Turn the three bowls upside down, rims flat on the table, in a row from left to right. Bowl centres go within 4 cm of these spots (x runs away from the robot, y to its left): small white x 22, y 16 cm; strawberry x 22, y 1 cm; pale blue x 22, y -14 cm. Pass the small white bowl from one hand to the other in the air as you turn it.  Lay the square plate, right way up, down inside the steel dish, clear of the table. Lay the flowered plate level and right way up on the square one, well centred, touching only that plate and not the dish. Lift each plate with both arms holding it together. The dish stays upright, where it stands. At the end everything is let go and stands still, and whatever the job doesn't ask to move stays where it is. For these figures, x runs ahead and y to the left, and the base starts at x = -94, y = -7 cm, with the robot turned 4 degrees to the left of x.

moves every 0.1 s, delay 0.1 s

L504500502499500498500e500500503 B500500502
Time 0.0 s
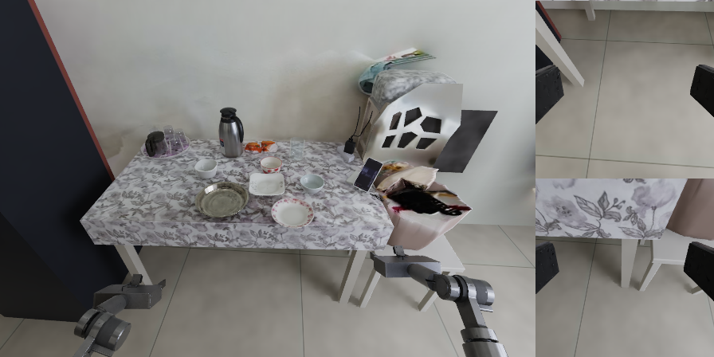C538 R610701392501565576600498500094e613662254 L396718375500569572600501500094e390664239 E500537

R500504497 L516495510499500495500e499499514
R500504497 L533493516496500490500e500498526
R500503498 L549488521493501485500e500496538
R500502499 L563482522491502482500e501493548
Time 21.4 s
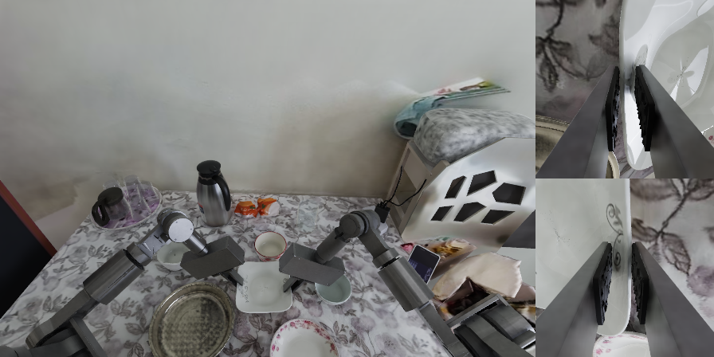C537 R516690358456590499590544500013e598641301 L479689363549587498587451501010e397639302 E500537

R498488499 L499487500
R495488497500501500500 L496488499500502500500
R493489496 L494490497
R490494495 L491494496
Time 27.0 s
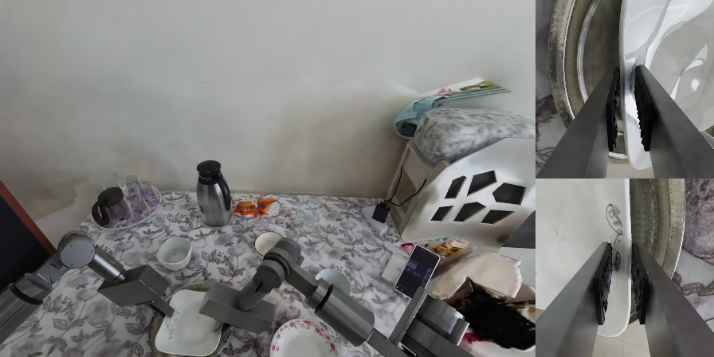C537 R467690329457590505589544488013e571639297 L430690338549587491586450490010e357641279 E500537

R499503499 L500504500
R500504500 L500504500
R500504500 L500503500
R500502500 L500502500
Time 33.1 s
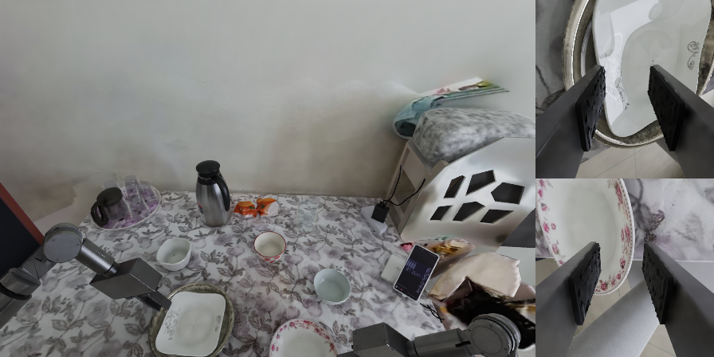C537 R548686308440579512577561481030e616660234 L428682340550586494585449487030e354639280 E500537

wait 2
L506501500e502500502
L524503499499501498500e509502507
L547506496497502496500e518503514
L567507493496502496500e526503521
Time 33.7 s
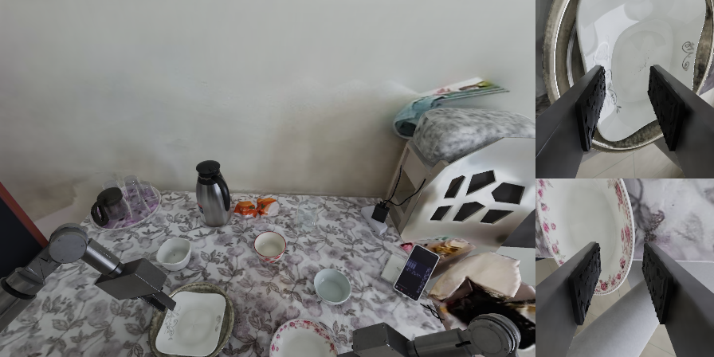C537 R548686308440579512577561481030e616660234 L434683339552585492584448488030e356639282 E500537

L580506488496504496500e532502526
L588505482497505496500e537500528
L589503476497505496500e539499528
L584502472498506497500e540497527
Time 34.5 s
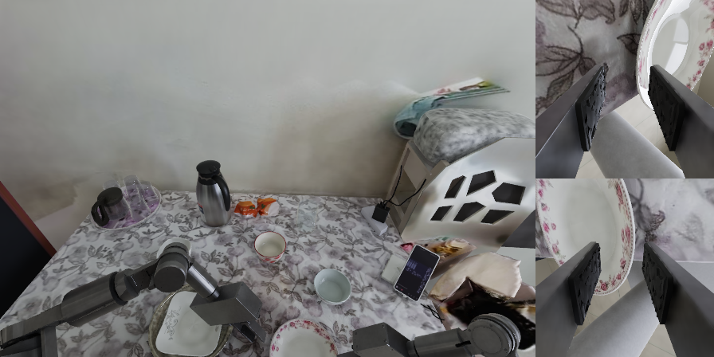C537 R548686308440579512577561481030e616660234 L497687321557579478578440483030e384638302 E500537

L509499495e506498504
L502500499
hold
hold
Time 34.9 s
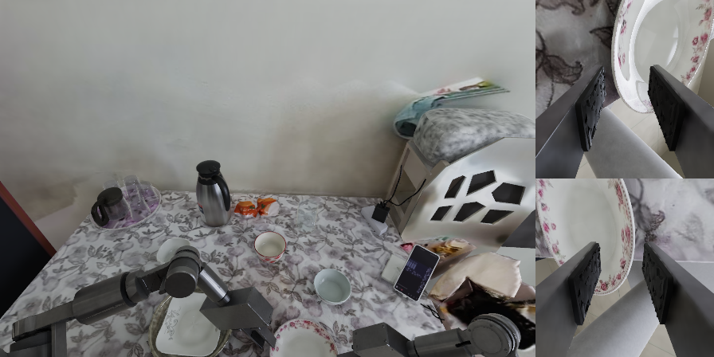C537 R548686308440579512577561481030e616660234 L502686319556579477577440481030e388637304 E500537

hold
R501503501500500500494 L500503501500500499494
R501506502500500499494 L500505502501500499494
R501506502500500499495 L499506502501499499495e509516483
R501505502 L500505502e513520478
R500505502 L502505499
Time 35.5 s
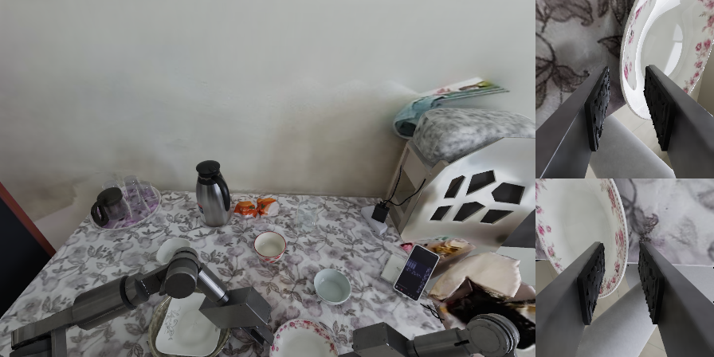C537 R549688309441580511577560481023e616660234 L501688320557579479577439481023e389640301 E500537

R498504501 L503504499
R498503501 L502504500e514512485
R498503501 L502503500e517515481
R498504501 L503504498
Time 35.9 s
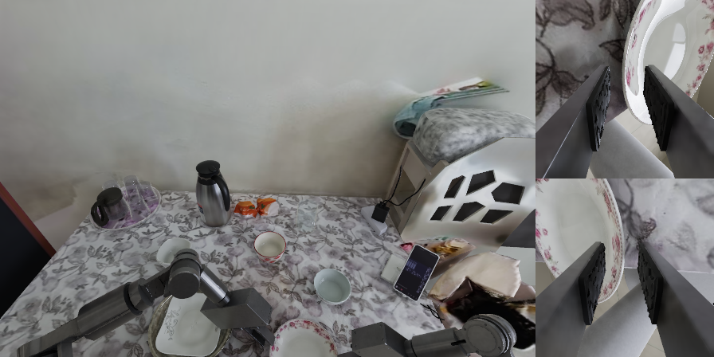C537 R549690309441580512577560481023e616660234 L502690321558579479577439481023e393644295 E500537

R498503500 L502504499
R498502500 L502503500e509507489
R498502500 L503503499e512509487
R498503500 L504503497
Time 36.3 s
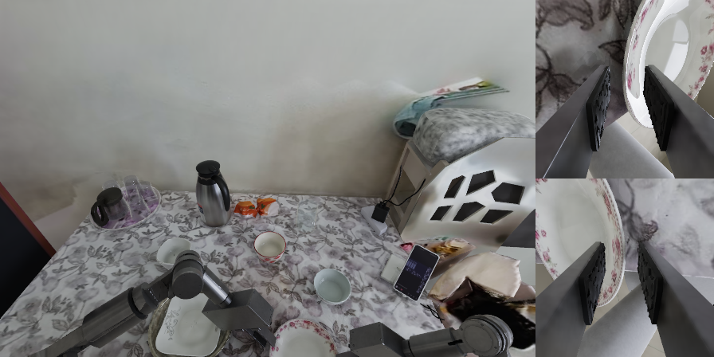C537 R548690310441580512577560481023e616660234 L503691321558579479577439481023e397647292 E500537

R498503501 L502503499
R498502501 L502502500
R499502500 L502503500e508505491
R499502500 L502503499e509506490
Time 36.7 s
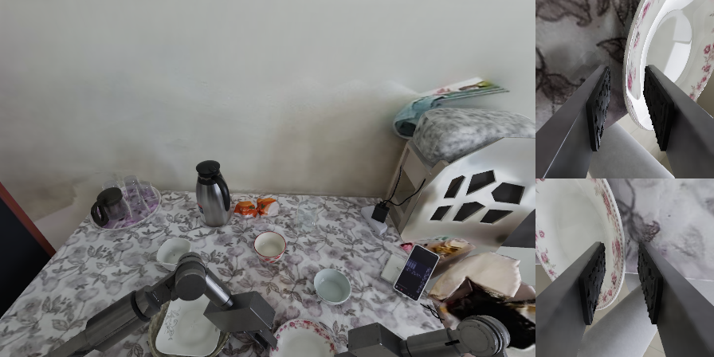C537 R547692310441580512577560481023e615660234 L504692321558579479577439481023e399648290 E500537

L502501498
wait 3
R499501500 L501501500
R498502500 L501502500
R498502500
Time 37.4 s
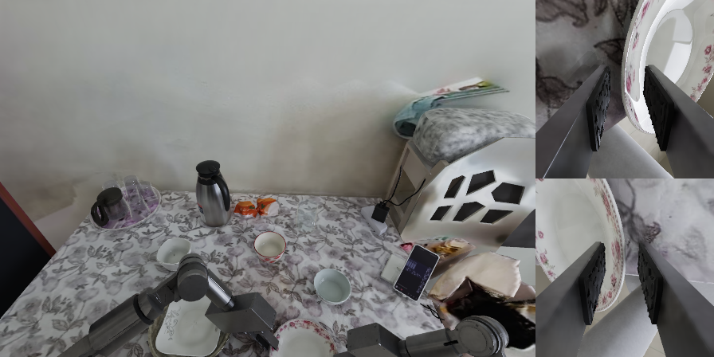C537 R547692310441580512577560481023e615660233 L504693320558579479577439481023e401650288 E500537

R498502500 L501501499
R497503500 L501502499e505504493
R497502500 L501502499e506504492
R498502499 L501502499
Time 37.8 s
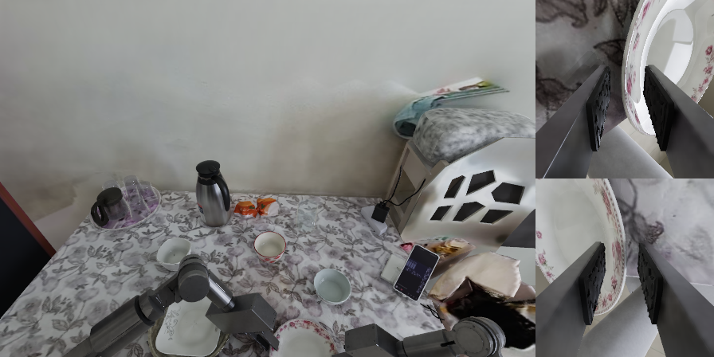C537 R546693310441580512578560481023e614660233 L505693320558579479577439481023e402650287 E500537

R498502499 L501502499
R498502500
R498502501500500500494 L501501499500500499494
R499502500500500500494 L501501499500500499494
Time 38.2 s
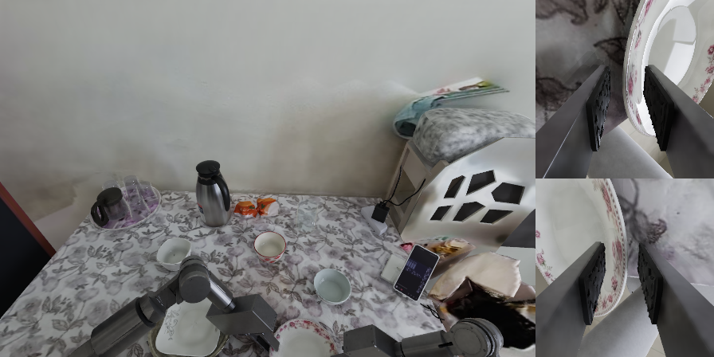C537 R545694310441580512577560481021e614661233 L505694319558579479577439481021e403651286 E500537

R499501500500500500490 L501501500500500500490
R500500500500500500490 L500501500500500500490
R500500500500500500493 L500500500500500500493
R500500500500500500495 L500500500500500500495
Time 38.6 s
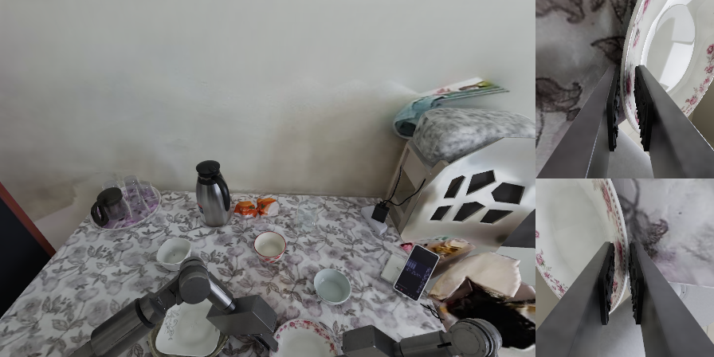C537 R545694310441580512578560481010e614661233 L505694319558578479576438481009e403651285 E500537

R500500500500500500495 L501500500500500500495
R500494500500500500495 L500495500500500500495
R499488500500500500504 L499488500500500500504
R499486501 L499486500
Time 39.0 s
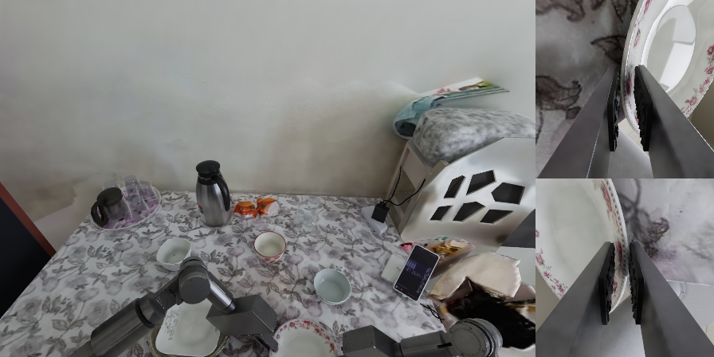C537 R544693310441580512578560481009e614661233 L505694319558578479577438482009e403651285 E500537

R499486501 L500486500
R500485500 L500486500
R500485501 L500486500
R499488501 L500488500
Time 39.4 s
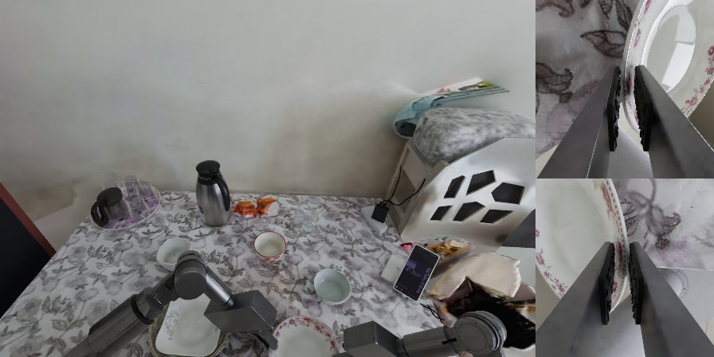C537 R544687309441580511578560481009e613661236 L505688319558578478577438482009e403650287 E500537

R497489501 L498488501
R496488501 L496488501
R492490503 L492491502
R488494504 L489495503
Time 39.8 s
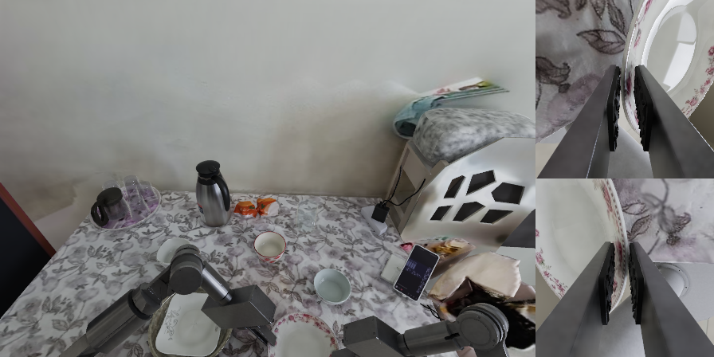C537 R543683310441580511578560481009e611661240 L504683319558579478577439482009e403649289 E500537

R487497504 L488498503501499500500
R486499504500499500500 L487499503
R486499504 L486500503
R486499504 L486500503
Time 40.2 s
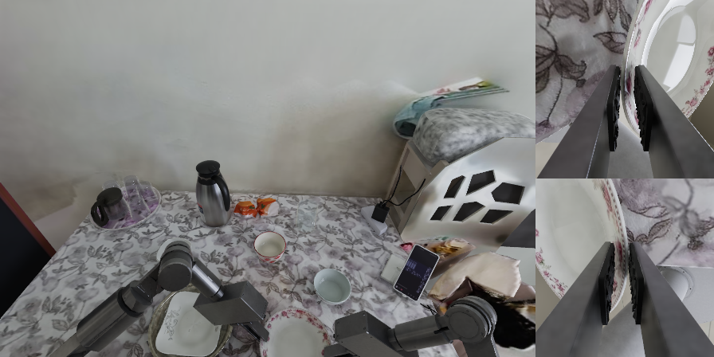C537 R538681312441580511578560482009e607661243 L498681321558579480577439482009e399649289 E500537

R486500504 L486499503
R485500504 L486500504
R486499504 L487500503
R489499504 L489500502
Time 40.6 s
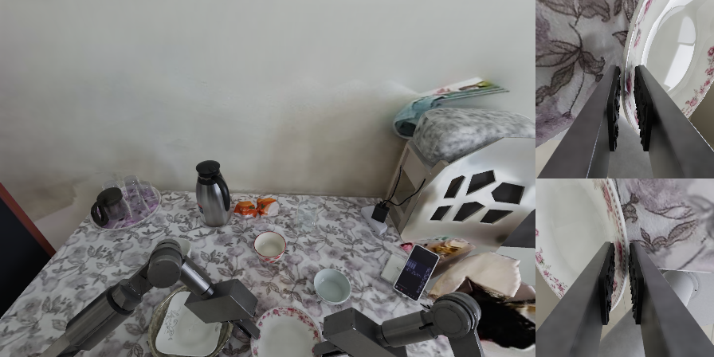C537 R532681313441580511578560482009e603661246 L493682322558579480577439482009e395649289 E500537

R488500504 L489500503500499500500
R486500504500499500500 L487500503
R486499504 L486500503
R486499504 L487499503
